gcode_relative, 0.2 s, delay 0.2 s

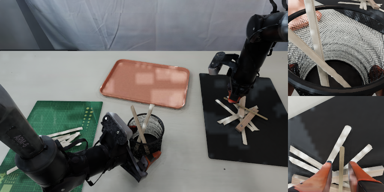R 401 -279 54, 0 -1 -100, 85 -53 0, 17. L 256 -7 36, 56 -72 -42, -79 -61 0, 86. Camera -12 -14 483, 70 1 -72, 0 -100 -1

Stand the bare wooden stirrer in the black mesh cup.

T1 G91 G1 X-0.2 Y-0.2 Z-3.9 A0.0 B0.0 C0.0 S13.6
T2 G91 G1 X0.0 Y0.0 Z0.0 A0.0 B0.0 C0.0 S78.5
